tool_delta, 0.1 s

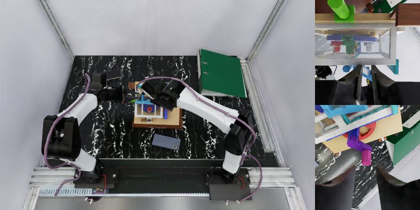R 61 750 471, 3 82 57, 41 -53 74, 36. L -113 787 523, 73 58 37, 3 -57 82, 16. Camera 968, -1 86 51, 100 1 0

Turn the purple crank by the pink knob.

R501500503500500500501 L500500500500500500501
